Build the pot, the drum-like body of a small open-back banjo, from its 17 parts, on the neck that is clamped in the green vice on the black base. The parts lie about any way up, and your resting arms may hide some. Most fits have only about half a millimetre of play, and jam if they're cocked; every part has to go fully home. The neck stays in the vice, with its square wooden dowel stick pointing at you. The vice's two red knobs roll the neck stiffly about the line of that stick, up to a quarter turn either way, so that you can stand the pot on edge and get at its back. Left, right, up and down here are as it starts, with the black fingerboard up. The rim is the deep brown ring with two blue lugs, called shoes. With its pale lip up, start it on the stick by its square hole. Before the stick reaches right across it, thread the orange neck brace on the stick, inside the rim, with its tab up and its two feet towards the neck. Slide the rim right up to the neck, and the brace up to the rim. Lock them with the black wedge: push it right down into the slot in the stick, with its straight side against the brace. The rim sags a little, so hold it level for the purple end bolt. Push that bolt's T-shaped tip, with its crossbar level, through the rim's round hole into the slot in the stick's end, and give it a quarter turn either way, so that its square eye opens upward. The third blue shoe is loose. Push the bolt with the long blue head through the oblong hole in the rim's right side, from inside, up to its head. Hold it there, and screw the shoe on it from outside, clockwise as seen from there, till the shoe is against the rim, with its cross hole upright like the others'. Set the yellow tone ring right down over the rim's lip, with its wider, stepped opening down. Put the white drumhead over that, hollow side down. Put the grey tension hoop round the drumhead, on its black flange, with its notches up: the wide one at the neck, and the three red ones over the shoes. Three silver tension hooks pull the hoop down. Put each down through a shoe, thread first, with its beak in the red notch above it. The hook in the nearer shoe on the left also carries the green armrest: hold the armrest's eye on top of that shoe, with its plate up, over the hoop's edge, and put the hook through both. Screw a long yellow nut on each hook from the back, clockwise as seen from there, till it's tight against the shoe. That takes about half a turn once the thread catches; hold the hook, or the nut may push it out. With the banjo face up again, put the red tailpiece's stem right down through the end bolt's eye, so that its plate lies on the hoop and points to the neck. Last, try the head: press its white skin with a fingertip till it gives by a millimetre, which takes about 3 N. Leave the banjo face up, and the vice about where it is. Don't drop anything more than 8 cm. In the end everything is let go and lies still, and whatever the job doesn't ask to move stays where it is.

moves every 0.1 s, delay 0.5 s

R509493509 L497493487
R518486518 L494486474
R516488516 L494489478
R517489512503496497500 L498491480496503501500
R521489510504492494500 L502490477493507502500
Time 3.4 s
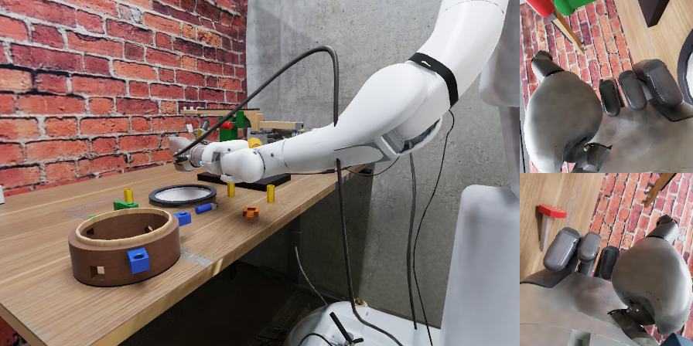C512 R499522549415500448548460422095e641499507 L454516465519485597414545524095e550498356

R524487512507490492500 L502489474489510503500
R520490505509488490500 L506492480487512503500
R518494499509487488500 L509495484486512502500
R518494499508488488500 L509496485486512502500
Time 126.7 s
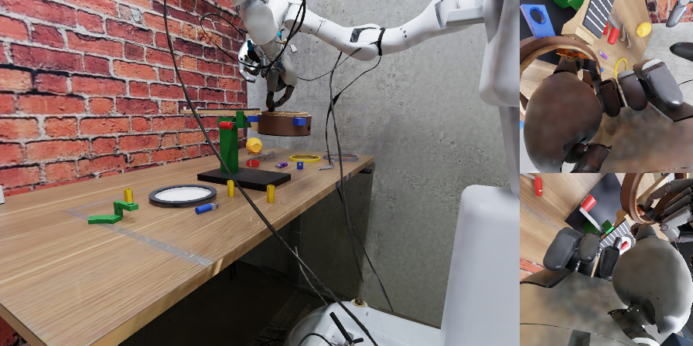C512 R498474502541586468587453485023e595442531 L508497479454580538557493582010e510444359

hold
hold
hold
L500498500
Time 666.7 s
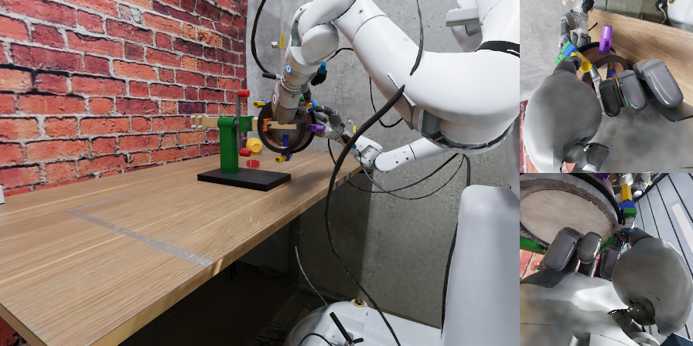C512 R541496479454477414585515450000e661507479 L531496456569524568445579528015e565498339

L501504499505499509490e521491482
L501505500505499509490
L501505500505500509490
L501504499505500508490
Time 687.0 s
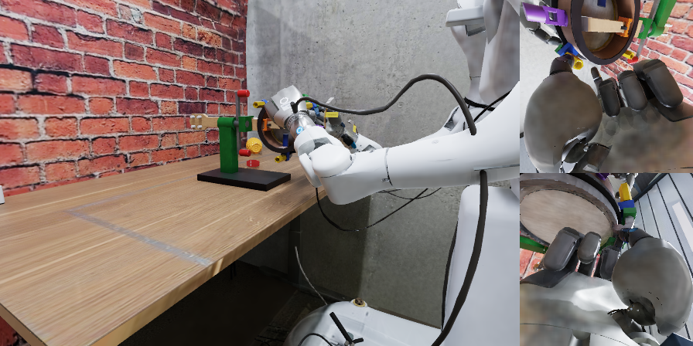C512 R541496480453477415585515449000e661507479 L528499453524527593422449535035e586499334

R500500498 L504500498490501483500
R500500498 L503500499490501484500e500485484
R500500498 L503499499490500484500
R500500498 L504499499489500484500
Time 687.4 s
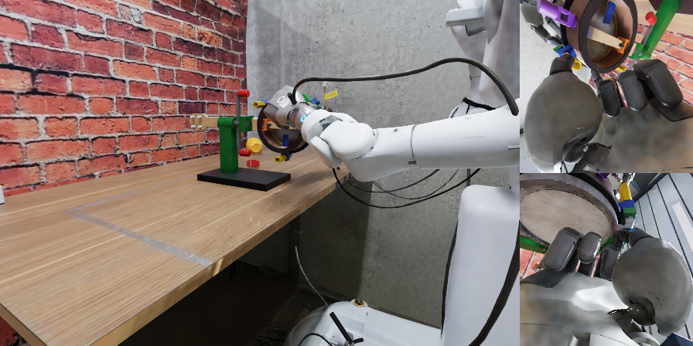C512 R541496480453477415585515449000e661507479 L528499452531534589412474541035e591493326

R500500498 L503498499490501484500
R500500498 L503496499490501484500
R500500498 L501497499490500485500
R500500498 L501495500491501486500
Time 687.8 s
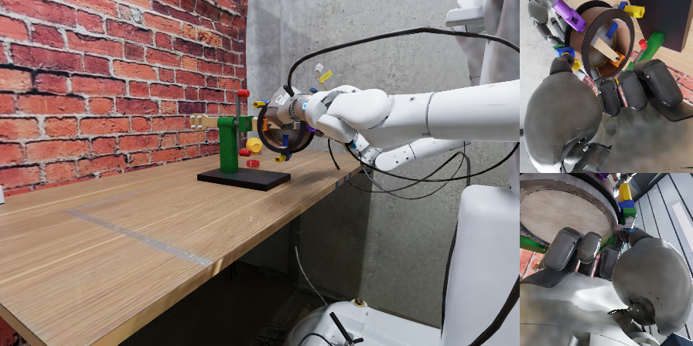C512 R541496480453477415585515449000e661507479 L528500452540537584409502542035e592488320

R500500498 L500496501490501485500
R500500498 L499495501490500485500
R500500498 L499493501491500485500
R500500498 L499494501491500485500
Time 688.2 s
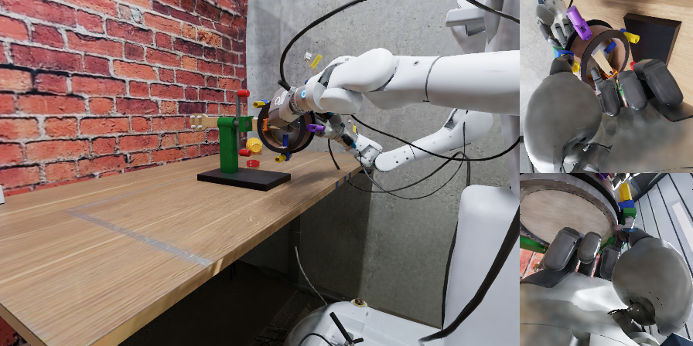C512 R541496480453477415585515449000e661507479 L529500452550538578414531540035e589485318

R500500498 L498495501490500486500
R500500498 L498494502491501486500e454504522
R500500498 L499494504491501485500e452503526
R500500498 L497496504490500485500
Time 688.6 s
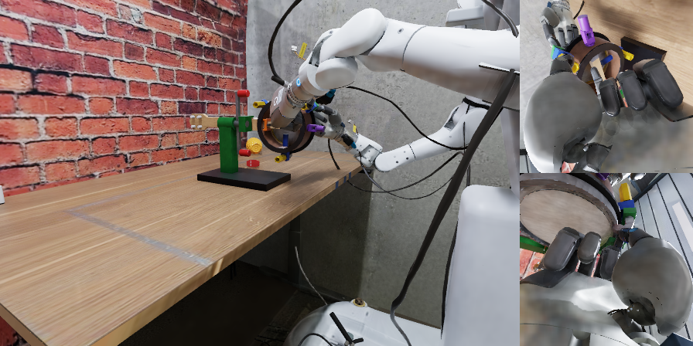C512 R541496480453477415585515449000e661507479 L530500452560535572426559533035e578488321

R500500498 L497495505490500486500
R500500498 L495496503494500493500
R500500498 L494499500497499497500e484487499
R500500498 L497501499
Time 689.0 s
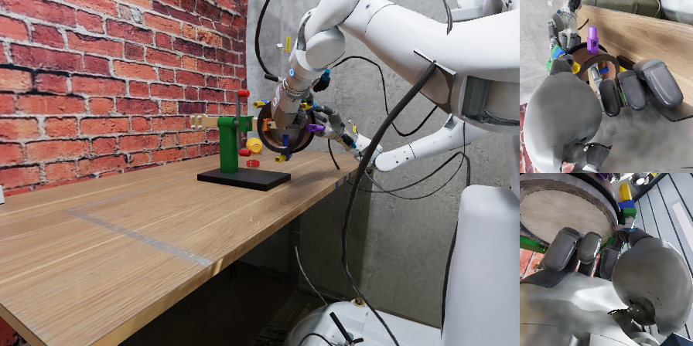C512 R541496480453477415585515449000e661507479 L530500452567530568441577525035e565489328

R500500498
R500500498
R500500498
R500500498
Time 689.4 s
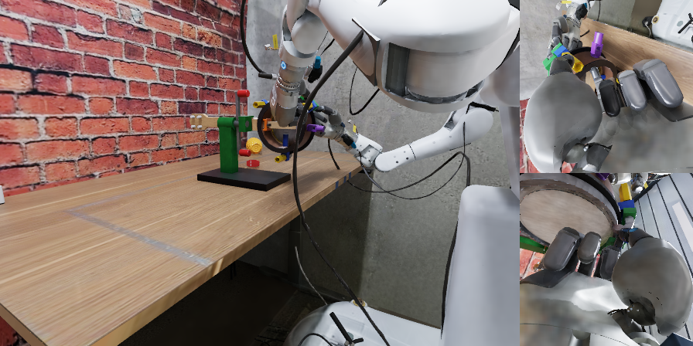C512 R541496480453477415585515449000e661507479 L530498453572526565453587517035e549484332

R500500498
R500500498
R500500498
R500500498
R500500498 Le496488491
R500500498 Le493478485
R500500498
R500500498 L500502499
R500500498
R500500498
R500500498
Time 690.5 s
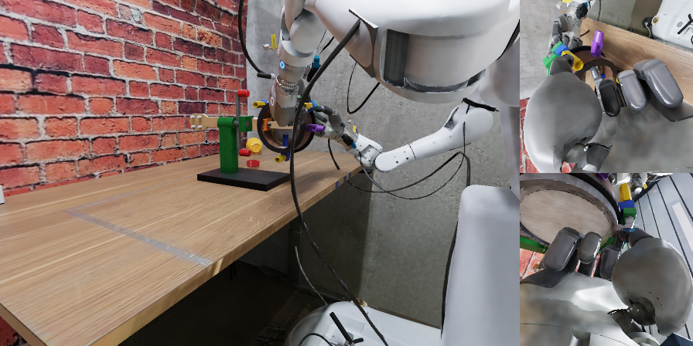C512 R541496480453477415585515449000e661507479 L530498453572525565454587517035e547481330

R500500498
R500500498
R500500498
R500500498 L501498503502500499496
R500500498 L501496505505501499500
R500500498 L501498503504501499500e500485488
R500500498 L502500502503500498500e498481487
R500500498 L501499503503500498500
R500500498 L502499504504501498500
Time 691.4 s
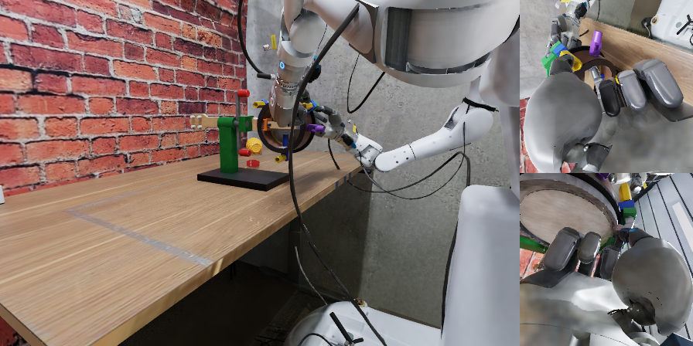C512 R541496480453477415585515449000e661507479 L530498453572525565454587517035e546478328

R500500498 L501498504504501498500
R500500498 L502499503502500498491e499495497
R500500498 L502500503501500499491e497494498
R500500498 L502502502
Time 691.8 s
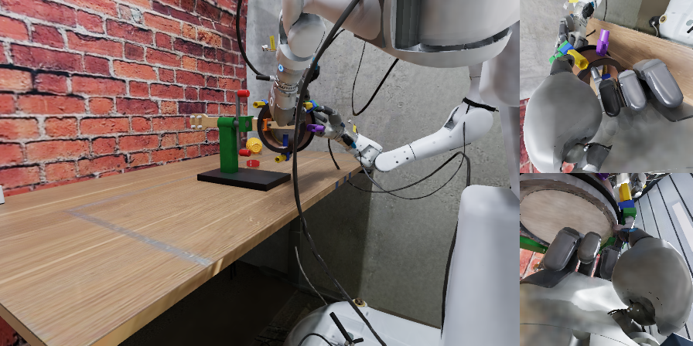C512 R541496480453477415585515449000e661507479 L530496455573520566455587523034e547474324

R500500498 L502501503
R500500498 L501500502
R500500498
R500500498
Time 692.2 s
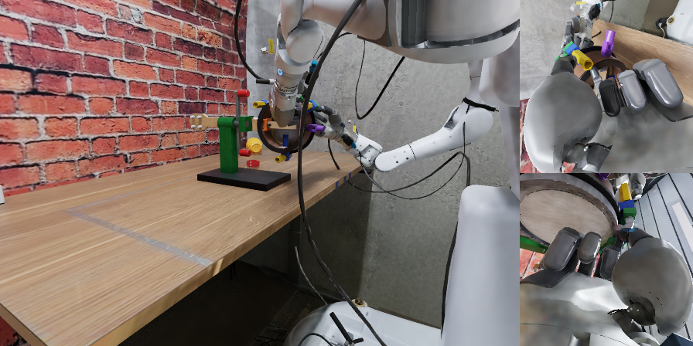C512 R541496480453477415585515449000e661507479 L530495457574516566458586527026e547473324

R500500498
R500500498
R500500498
R500500498
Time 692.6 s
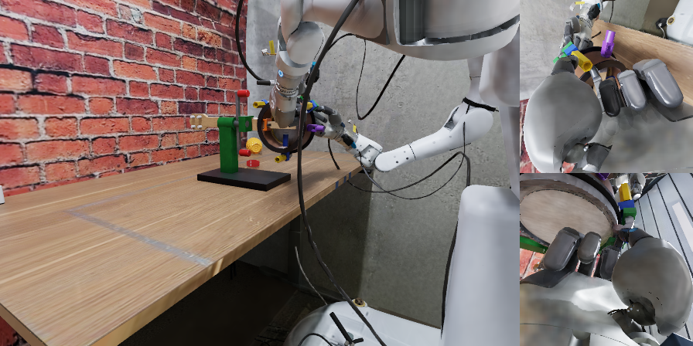C512 R541496480453477415585515449000e661507479 L531496457574516566458587527024e546472324

R500500498
R500500498 L501500500500500500476
R500500498 L501500500500500500476
R500500498 L500500500500500500487
R500500498 L500500500500500500487
R500500498 L500500500500500500487
R500500498
R500500498
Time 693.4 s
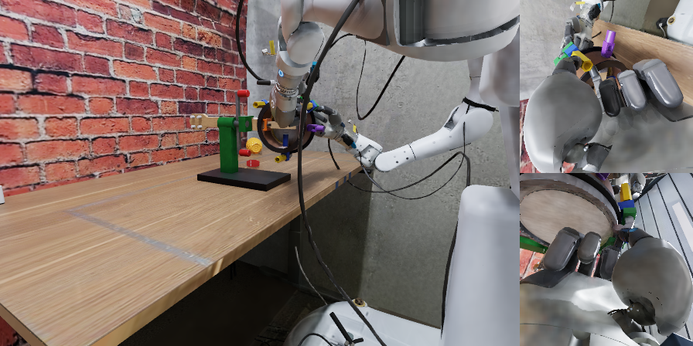C512 R541496480453477415585515449000e661507479 L531496458574516566458586527016e547473324

R500500498
R500500498
R500500498 L500500500501500502490
R500500498 L501500500502500505490
R500500498 L501500500504500507490
R500500498 L501500499506500509490
R500500498 L501500497507500510490
R500500498 L502501495507499511490
R500500498 L502501496507499511490
R500500498 L503501498507500511490
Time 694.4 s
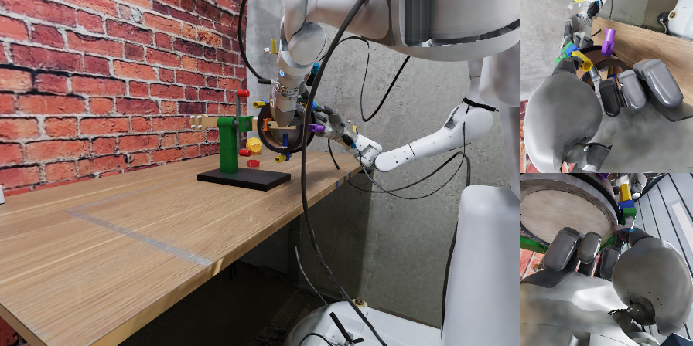C512 R541496480453477415585515449000e661507479 L531496458573518566453584529016e549473322

R500500498 L503501499507500511490
R500500498 L503502499508500512490
R500500498 L503502500508500512490
R500500498 L503503500508500511490
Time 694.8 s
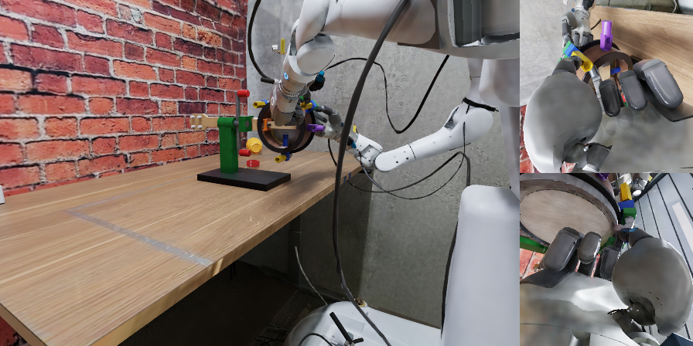C512 R541496480453477415585515449000e661507479 L530496457569523568441572536016e556473318

R500500498 L503503500508500511490
R500500498 L502504499507500511490
R500500498 L502504499507500511490
R500500498 L502504499508500511490
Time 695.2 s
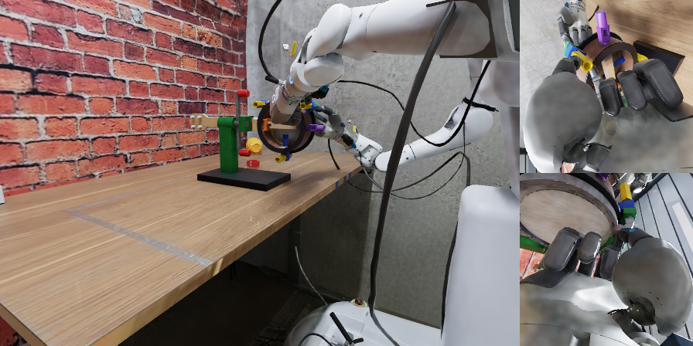C512 R541496480453477415585515449000e661507479 L530496457564529572427553543016e565473314

R500500498 L502504500508500511490
R500500498 L502505500507499511490
R500500498 L502505500507500511490
R500500498 L501504500507500512490
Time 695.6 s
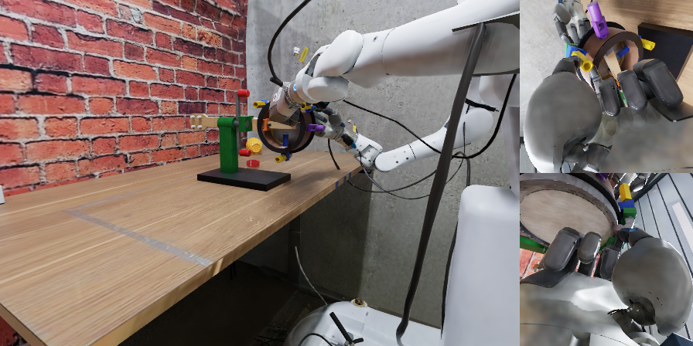C512 R541496480453477415585515449000e661507479 L531496457559531574420536548016e570475313

R500500498 L501504500507500512490
R500500498 L501504500507499511490
R500500498 L500504500508499511490
R500500498 L500504500508499511490
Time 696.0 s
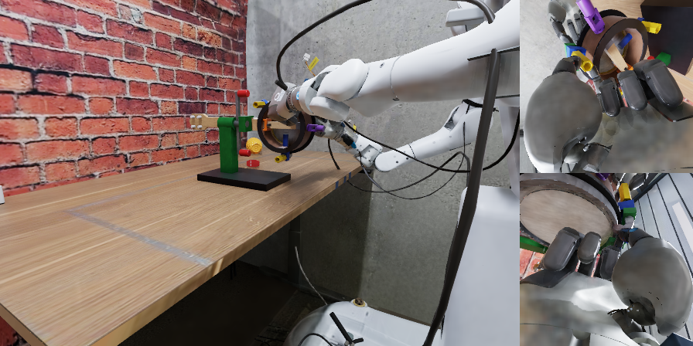C512 R541496480453477415585515449000e661507479 L531496457553533579415516550016e573478314

R500500498 L500504500507499512490
R500500498 L500504500507499512490
R500500498 L500504501507500512490
R500500498 L500504501507500512490
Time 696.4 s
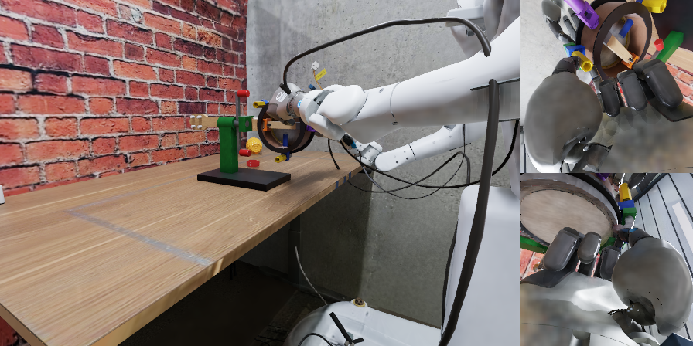C512 R541496480453477415585515449000e661507479 L531496457546533583414495550016e575482317

R500500498 L499504501507500513490
R500500498 L499505500507500513490
R500500498 L499505500506499512490
R500500498 L499504501506499512490
